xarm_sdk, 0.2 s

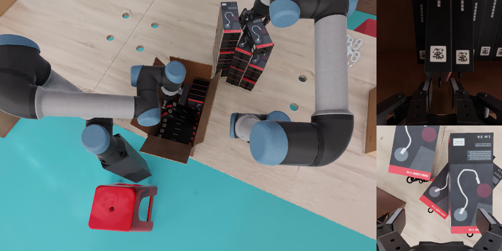R 348 -295 435, 18 3 -98, 15 -99 -1, 85. L 169 93 177, 8 23 -97, -94 34 0, 22. Camera -308 15 1122, 35 -2 -94, -8 -100 -1
right.set_servo_cartesian([347.8, -295.3, 435.3, -179.6, -10.8, 8.3])
right.set_gripper_position(849)
left.set_servo_cartesian([168.8, 92.9, 177.3, 179.8, 14.1, -109.8])
left.set_gripper_position(218)

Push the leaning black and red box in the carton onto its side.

right.set_servo_cartesian([347.8, -295.4, 435.4, -179.6, -10.9, 8.3])
left.set_servo_cartesian([167.9, 93.3, 157.3, 179.8, 15.6, -109.8])
left.set_gripper_position(78)
